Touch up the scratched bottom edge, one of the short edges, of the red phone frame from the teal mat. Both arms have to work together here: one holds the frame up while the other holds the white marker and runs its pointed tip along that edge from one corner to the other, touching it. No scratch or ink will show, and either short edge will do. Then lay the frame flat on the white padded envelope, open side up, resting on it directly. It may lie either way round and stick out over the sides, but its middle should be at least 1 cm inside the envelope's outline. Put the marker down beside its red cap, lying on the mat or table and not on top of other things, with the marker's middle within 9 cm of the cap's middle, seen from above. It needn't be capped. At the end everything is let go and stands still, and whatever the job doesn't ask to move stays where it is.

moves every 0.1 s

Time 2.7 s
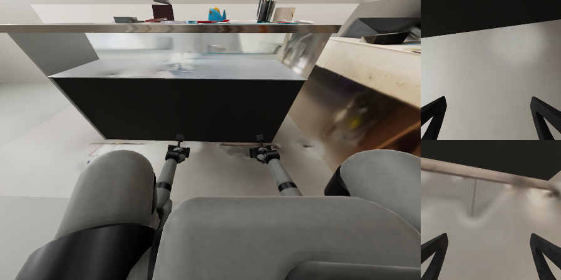C546 R584662382512568572598481502089e575605266 L449661383491568573598518496089e456605266

R498492498500498500500 L510492499499502499500 B500500501
R497484495499496501500 L521486497498503499500
R495473493498494501500 L531475496497505498500
R496468490498493501500 L535469494496505498500
R495464490498492501500 L537465493496505498500
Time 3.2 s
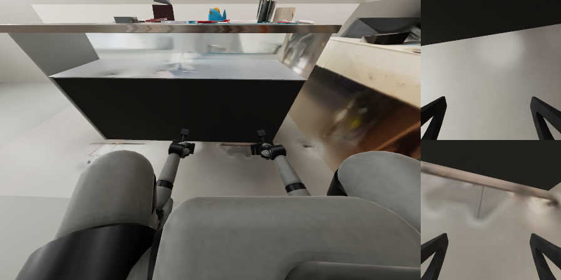C546 R581649380504569572598482512089e581604263 L461649382497570571598516489089e456605266

R496465489497492501500 L539465493496506497500
R497464489497492500500 L542464494496507497500
R497463489498491500500 L544461496496507497500e513498513
R496462489498491501500 L547460497497506497500e517497516
R497462489498491501500 L549460496497507496500
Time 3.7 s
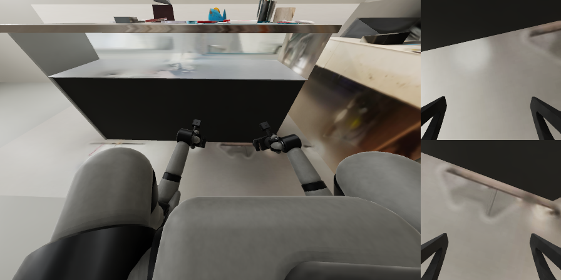C546 R577632375492572569595485527089e590600260 L479632378506575566597511478089e459604270

R495461489498490500500 L548460495496507497500
R495460489498490500500 L545459497496506498500
R495459489497489500500 L546458497497507497500
R495459489497489500500 L544458497497507497500
R495459489498489500500 L539459496497506497500
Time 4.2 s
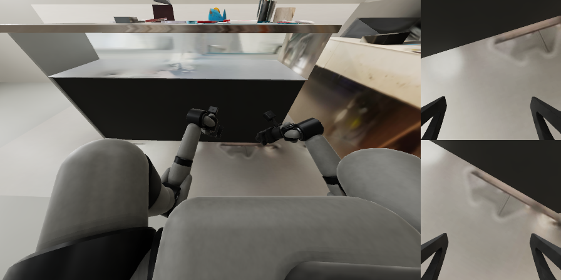C546 R572611368475575561587490548089e602590262 L504611376519578559594504465089e468598282

R494459489498489500500 L533461499499506497500
R498473493498494500500 L521474497497503500500
R497469494499494500500 L519473496498503500500
R498479495499496500500e511458496 L510479497496500501500
R497472492498494500500e515452496 L515472496496501500500
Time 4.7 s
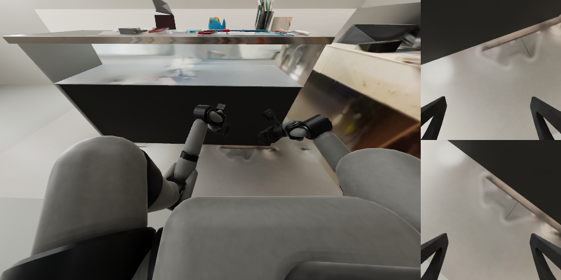C546 R569610364466576556580492559089e608584261 L513609376524579557592501461089e471596286

R498465489496493499500 L511466498499503499500
R499472493498495499500 L507472497498501501500
R497468494499494499500 L501471499499500501500
R499479494499496500500 L501479497497499502500
R497472493498494500500 L501472497497500502500
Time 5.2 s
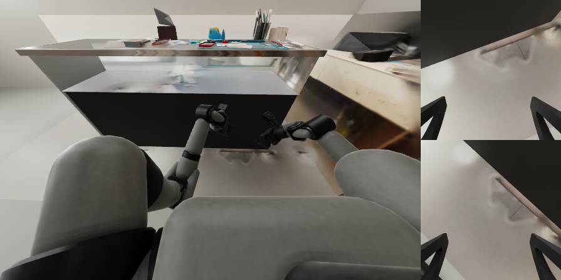C546 R567611360461578549573494568089e613578259 L515610376524579556592500460089e473596286

R495465489497492500500e513448499 L502466498500502500500
R498471494499494499500e511452499 L502473497498500501500
R500467497500495498500 L500470498498499502500
R498463493498494499500 L501464499501501500500
R498472494498495500500 L502473497498500501500
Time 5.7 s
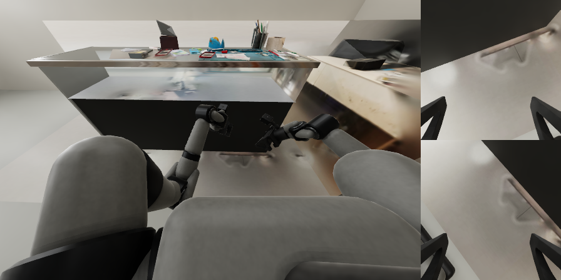C546 R564610356455580541565497576089e617571259 L515609375525579556591500460089e473596286

R497467496500495500500 L501472497499501500500
R499478496499497500500 L501480497497500502500
R498472495499496499500e507453501 L501473497497499502500
R496465492497494499500e509447503 L501467498500501500500
R502470497499497499500 L501472498498500501500
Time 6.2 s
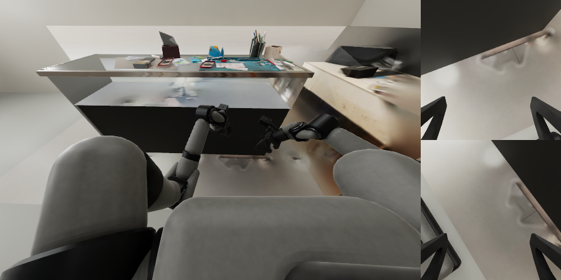C546 R562610353451580535558500582089e619566259 L516609375525579556591500459089e473596286

R501466499500496499500 L501471497
R499464494498496499500 L500466499500501500500
R500473497499497499500 L500473498498499501500
R498468498500497500500e504457502 L501471498499500501500
R500478498e503460501 L500478498498499502500
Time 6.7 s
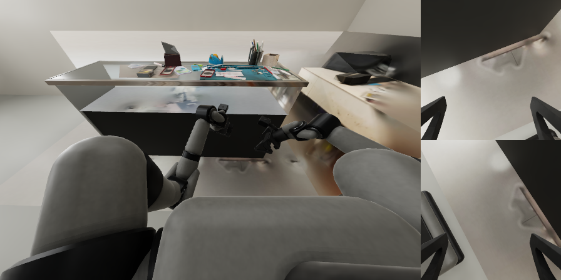C546 R560611350449581529552502585089e621562259 L515609376524579556592500460089e473596286

R503470501 L500473498
R505462503 L501466498500501500500
R504471503 L502474497498500501500
R502470502 L501471497
R502463501e503458502 L501465499500502500500
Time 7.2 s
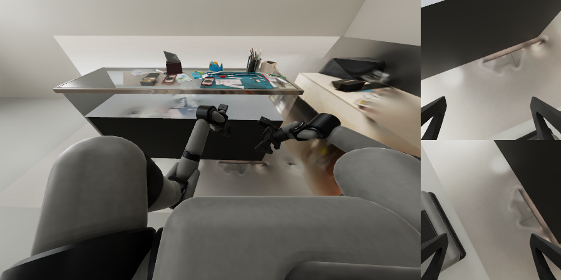C546 R560611350449581529552502586089e621560259 L516610375525579556592500460089e473596286

R502470503e502461502 L501474497498500501500
R504467504 L499472498499500501500
R503478502 L500478498498499502500
R503471503 L501473497
R503463502 L502467498500501500500
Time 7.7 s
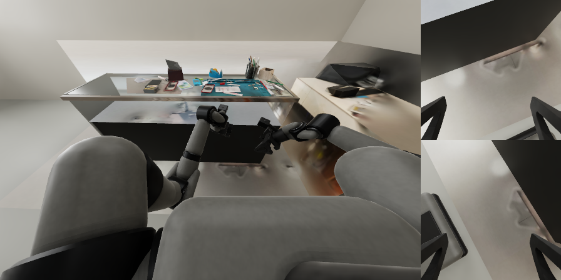C546 R560611350449581529552502586089e622558260 L515610376524579556592500460089e473596286

R502470503e501463501 L502474497498501501500
R502469502e502459502 L501471497
R503463501 L501466498500501500500
R505469504 L501474497498500501500
R504467504 L501470497
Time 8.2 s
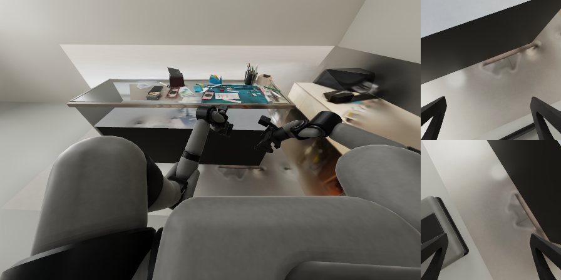C546 R560610351449581530552501586089e622555261 L516610375525579556591500460089e473596286

R502463501 L500465499501501500500
R502471502 L500473498498500501500
R503470502e501460502 L501472498499501500500
R502479502e500465502 L501480497497499501500
R504468504 L502472498
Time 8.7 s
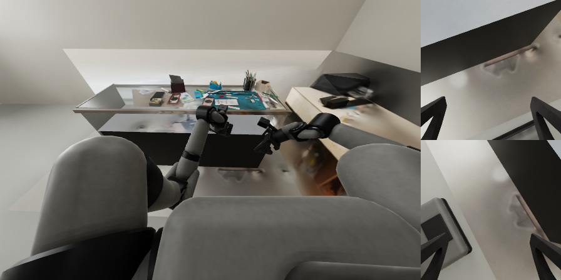C546 R560612350449581529552502586089e622553261 L515610375524579556592500460089e473596286

R504460505 L502464500501501500500
R501469503 L501473498498500501500
R503467504 L501471497497500501500
R502462501e502456502 L501466498500502500500
R501472501e501462502 L501473497498500501500
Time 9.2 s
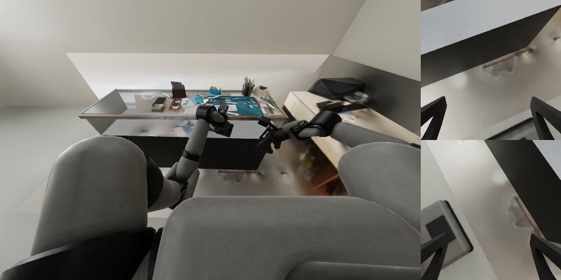C546 R560610350449581529552502586089e623551261 L516609375525579556591500459089e473597286

R504476504 L500477498497499502500
R504478503 L500479498498499502500
R501482503 L500485498
R501491502 L502494497
R501498502 L501501497
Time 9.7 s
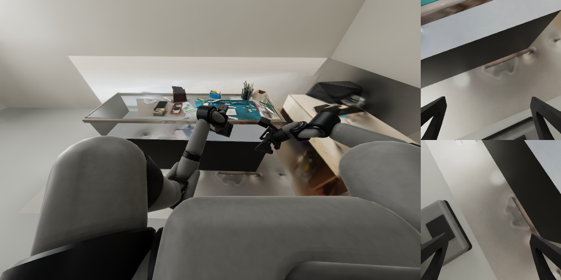C546 R561611351450581529552501585089e623551261 L515610376524580556592501460089e473596286

R501500502 L501503497
R501500502 L501502498
R501500502 L501502498
L501502498
hold
hold
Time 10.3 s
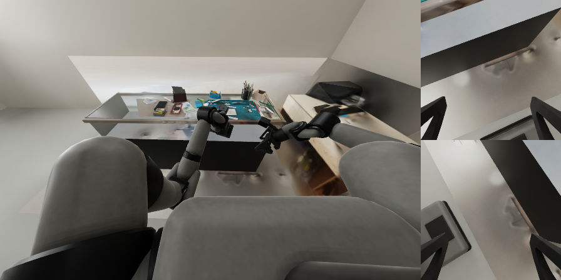C546 R561611351450581530552501585089e623551262 L516611375523580555592501460089e473596286

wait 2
B505499502
B510498504
B514498504
B517497505
B518496506
B519496506
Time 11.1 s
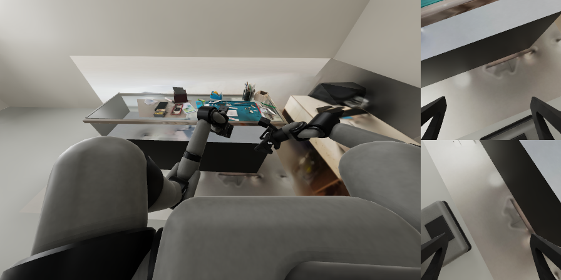C546 R561612351450581530552501585089e622551262 L516611375523580555592501460089e473596286

B519496506
B519496505
B519496505
B519495505
B519495506
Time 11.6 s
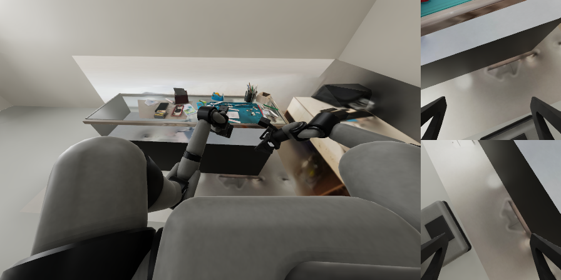C546 R561612351450581530552501585089e622551262 L516611375523580555592501460089e473596286

B519495506
B518496506
B518496506
B518496506
B519496505
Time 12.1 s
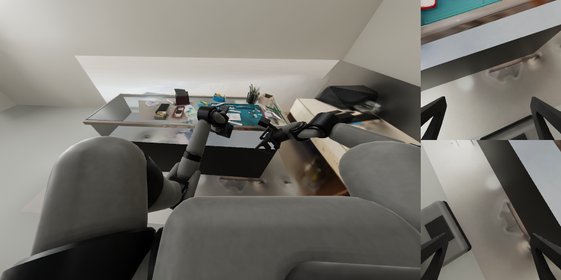C546 R561612351450581530552501585089e622551262 L516611375523580555592501460089e473596286

B519496505
B519496506
B519496506
B518496506
B518495506
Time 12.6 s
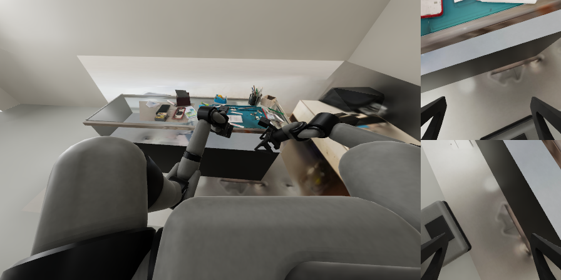C546 R561612351450581530552501585089e622551262 L516611375523580555592501460089e473596286

B518495505
B519495505
B519496505
B519496506
B519496506
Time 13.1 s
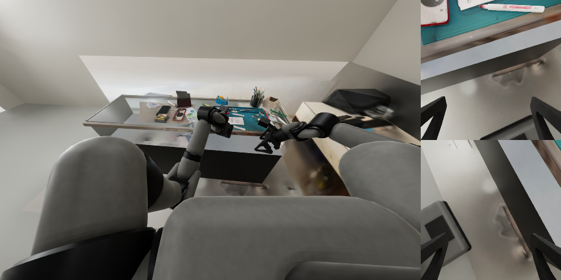C546 R561612351450581530552501585089e622551261 L516611375523580555592501460089e473596286

B519496506
B519496506
B519496505
B518496505
B518495506
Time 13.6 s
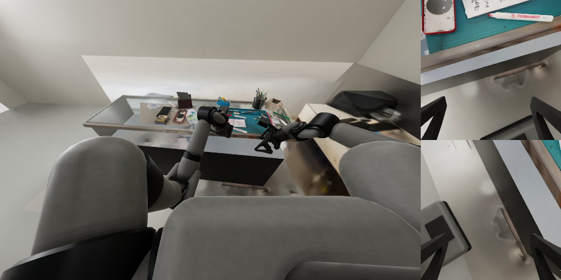C546 R561612351450581530552501585089e622551262 L516611375523580555592501460089e473596286

B518495506
B518495506
B519496505
B519496505
B519496506
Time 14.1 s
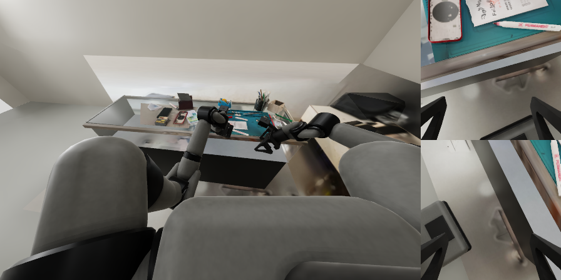C546 R561612351450581530552501585089e622551262 L516611375523580555592501460089e473596286

B519496506
B519496506
B518496505
B518495505
B518495505
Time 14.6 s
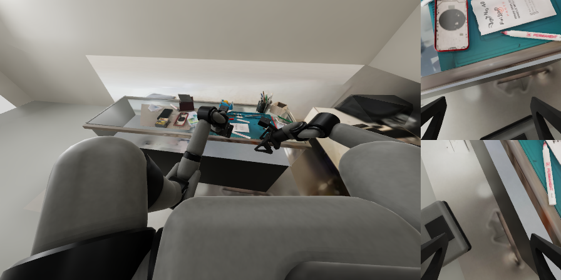C546 R561612351450581530552501585089e622551262 L516611375523580555592501460089e473596286

B519495506
B519496506
B519496506
B519496506
B518496505
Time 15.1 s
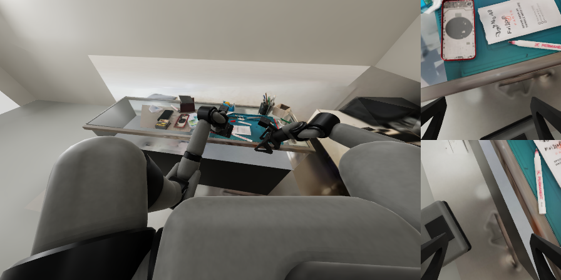C546 R561612351450581530552501585089e622551262 L516611375523580555592501460089e473596286

B518495505
B518495506
B519495506
B519496506
B519496506
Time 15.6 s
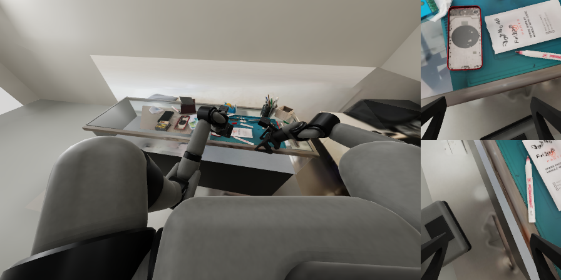C546 R561612351450581530552501585089e622551261 L516611375523580555592501460089e473596286

B519496505
B518496505
B518496505
B518496506
B518495506
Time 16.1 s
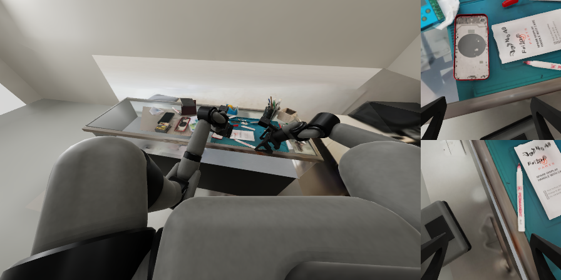C546 R561612351450581530552501585089e622551262 L516611375523580555592501460089e473596286

B519495506
B519495506
B519496506
B519496505
B519496505
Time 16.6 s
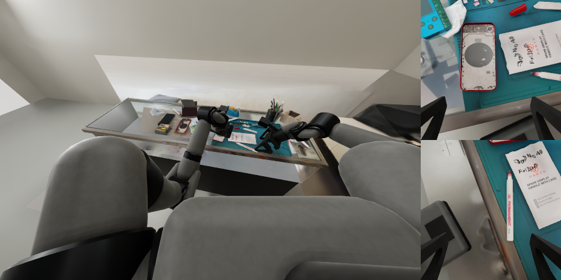C546 R561612351450581530552501585089e622551262 L516611375523580555592501460089e473596286

B518496506
B518496506
B518496506
B518496506
B519496506
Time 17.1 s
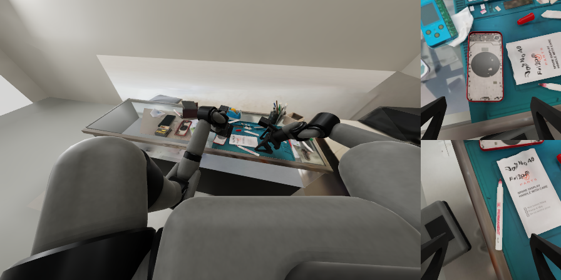C546 R561612351450581530552501585089e622551262 L516611375523580555592501460089e473596286

B519496505
B519496505
B519496506
B519496506
B514497504
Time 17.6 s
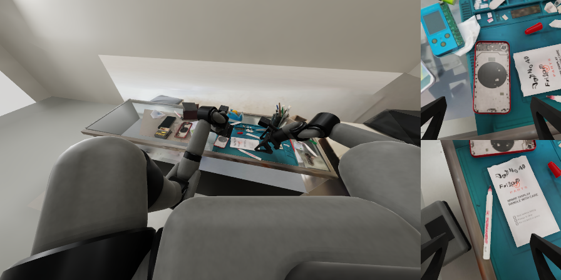C546 R561612351450581530552501585089e622551262 L516611375523580555592501460089e473596286

B509498502
hold
hold
hold
hold
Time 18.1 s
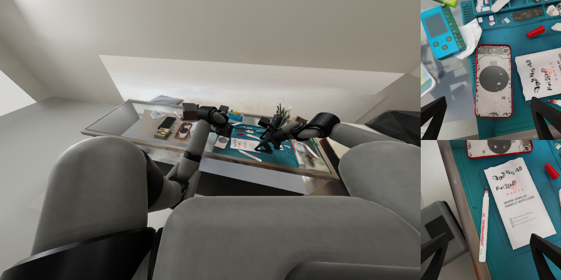C546 R561612351450581530552501585089e622552262 L516611375523580555592501460089e473596286

R497510500500500500485 L503510503
R494521501500501500485 L505521506
R489528499499502501466 L507527508500501500500
R489526500500502501474 L506525508
R491521501500502501487 L505521507e506501498
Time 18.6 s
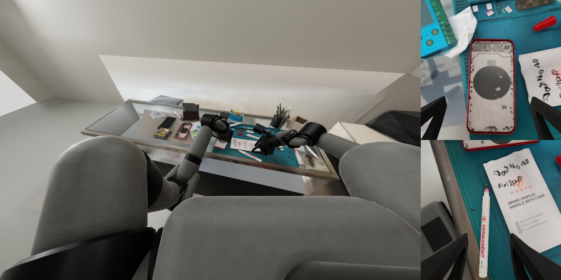C546 R558622352451581532554500584046e620560262 L517623378522581554592501460089e472597285

R493517501e495509504 L505514507e510502497
R494512500e497502504 L508509504
R496506502501501500485 L507509503
R497502506502501500485 L506508503
R496505502501500500492 L506506503
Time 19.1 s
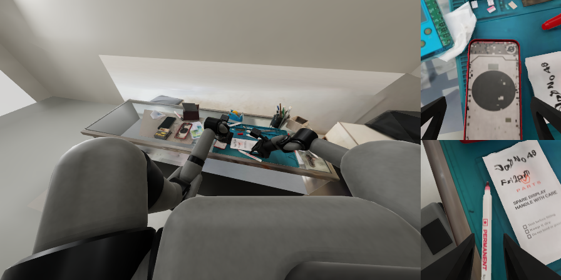C546 R556629352452581532556501583031e618564263 L519629380522581554592502460089e474597285

R496507500 L505504503
R496506501 L505504503500501499500e508502498
R496506501 L505505503e509502497
R495505500500501501500 L506505501
R496503500 L502504500
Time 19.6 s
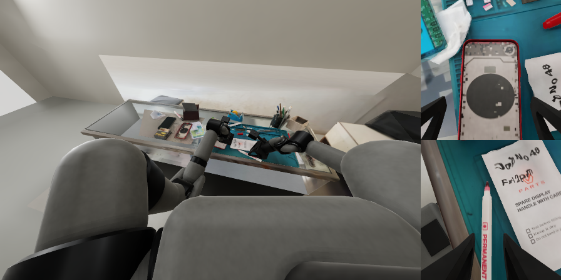C546 R555631352452581533556500583031e617566264 L520631381523581554591501459089e477597284

R498501499e500496502 L502500501
R499501498e501495502 L502498501
L502498501
R501497502 L502499501
R501498501 L502499501
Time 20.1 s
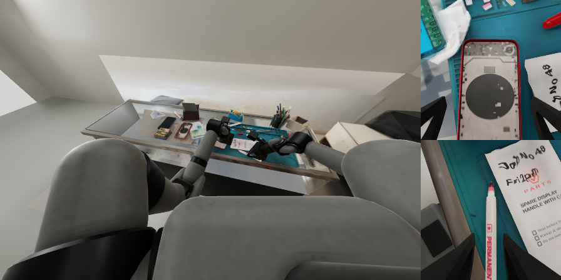C546 R554632351451581532557501582031e617566264 L520632381523581554591501459089e477598284

R501498501
hold
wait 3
R500503501 L500503501
R500507501 L501507501501501499500
R499509500 L500508500
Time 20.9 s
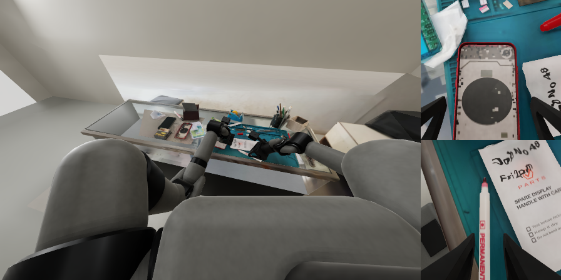C546 R556633353453581534557500582031e617566264 L521633382525580555591500459089e477598284

R495509498 L498509500
R495506499 L498507499
R496504498 L499503499
R496502497499499501469 L499500500500500501466
R496502497499499501469 L499500500500500501466
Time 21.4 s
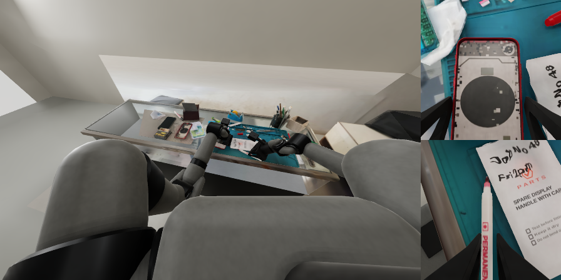C546 R556635353453581534557499582013e616567264 L521635381525580554591500459073e476598284

R496502497499499501484 L499500500500500501480
R496502497499499501490 L499500500500500501486
R497502497499499501490 L499499500500500501486
R497502497499499501490 L499500500500500500486
R498490497 L500488499
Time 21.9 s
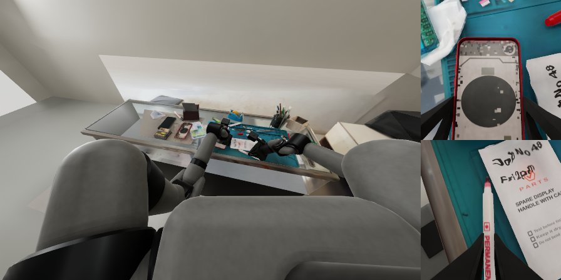C546 R555634353451581533557500582011e616567265 L521635381525580554591500459070e476598284

R499479498 L499476499
R499463511501496500490 L500462491500506500490
R503455526502493498490 L500453487501512500490
R502461537503490498490 L499463485501514500490
R499473540503488499490 L496480483500513500490
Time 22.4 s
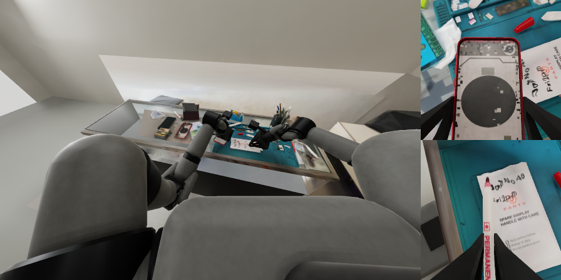C546 R555622360448582526547501589011e615562271 L521619376532580550584501445070e468595286

R495482536502488501490 L497488481500513500490
R493482534502489501490 L497490482500512500490
R493481533503490500490 L498489485500510500490
R493483528502491500490 L499489489500509500490
R494486522501493500490 L501492490500508500490
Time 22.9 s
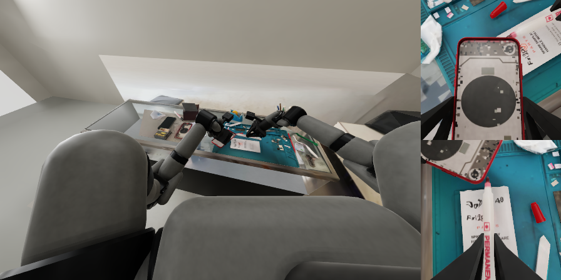C546 R553618374444582516530502595011e608562282 L520617368540581543573500431070e456591286

R496488517502495500490 L500493492500506500490
R493490512502496500490 L501492494501505499490
R491492507 L502492495501505499490
R490493505501498500490 L502493495501504499490e487489503
R492492505 L502492496501504499490e488489503
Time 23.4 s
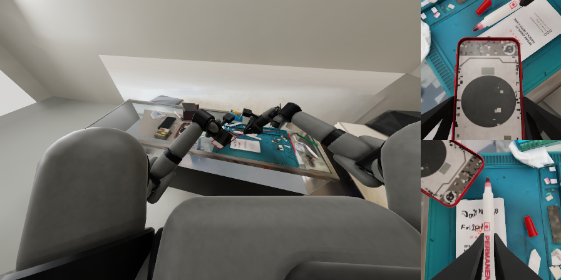C546 R549616377443581514525501597011e605562286 L521616364544581539567499426070e450588286

R494492505501499500490 L499493499
R494493505501498500490 L500494498501503500490
R495494504 L502494497500503499490e491491502
R497494504 L501494499
R499494503 L500494502
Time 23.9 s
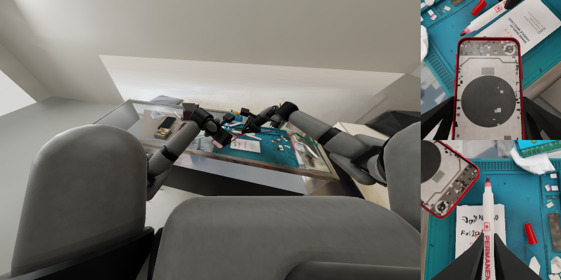C546 R547616378443581512523502597011e603562288 L521614363545581537564499423070e447585287

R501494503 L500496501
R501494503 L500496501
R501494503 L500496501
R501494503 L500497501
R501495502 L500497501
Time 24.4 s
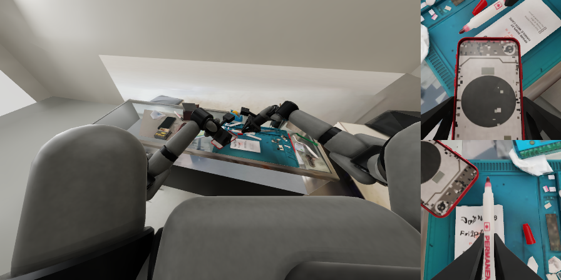C546 R547615379443581513523501597011e603562288 L520614363545581537564499423070e447585287

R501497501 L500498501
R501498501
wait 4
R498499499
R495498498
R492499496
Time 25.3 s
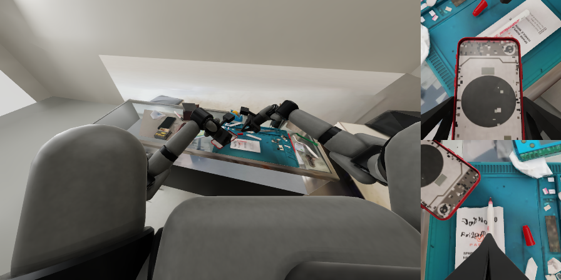C546 R546614378443581513523501597000e603561288 L520614363545581537564500423070e447585287

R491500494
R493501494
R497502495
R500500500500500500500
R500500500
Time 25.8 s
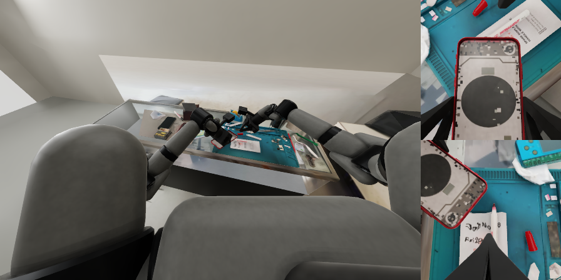C546 R543613377443581513522500598000e604561288 L520614363545581537564500423070e447585287

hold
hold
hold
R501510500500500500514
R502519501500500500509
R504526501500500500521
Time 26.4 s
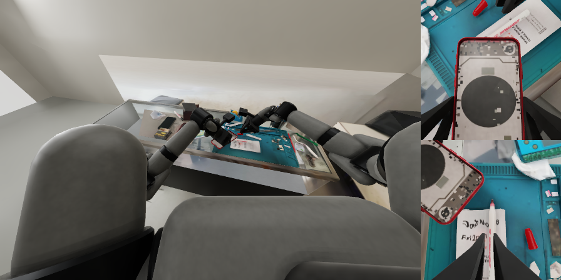C546 R545617378443581513522499598012e603562288 L520614363545581537564500423070e447585287

R502527500499500500514
R501524500499500500508
R500517501
R499511501
R499510501500500501510
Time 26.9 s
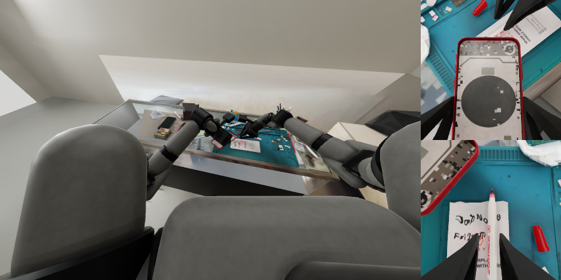C546 R546625378443581512522501598024e601566288 L520614363545581537564500423070e447585287

R500509501501500501510
R500510500500501500505
R501509501
R501508502
R500509502
